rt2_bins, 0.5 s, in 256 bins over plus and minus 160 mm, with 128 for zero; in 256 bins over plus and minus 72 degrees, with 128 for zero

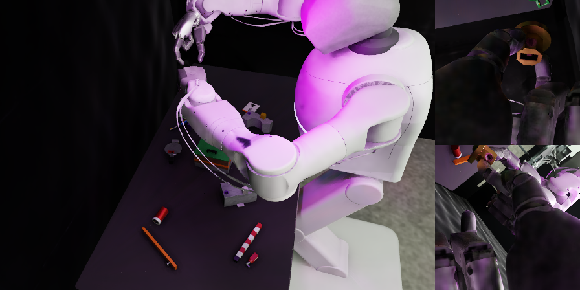R 542 -74 347, -30 54 -79, -90 -44 4, 48, tips -54 -65 202, -51 -122 201, -28 -77 98, -6 -78 91, 12 -85 82. L 510 -13 289, 24 -55 -80, 59 -57 57, 21, tips -46 82 195, -45 112 195, -26 79 99, -6 81 93, 13 87 83. Camera 227 890 994, 16 -67 -72, -97 -22 0

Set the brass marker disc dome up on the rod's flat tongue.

0 115 150 96 128 128 128 120 128 128 128 128 128 128 128 128 128 128 128 128 128 128 128 128 128 128 128 128 128 255 128 128 128 128 128 128 128 128 128 128 128 128 128 128 128
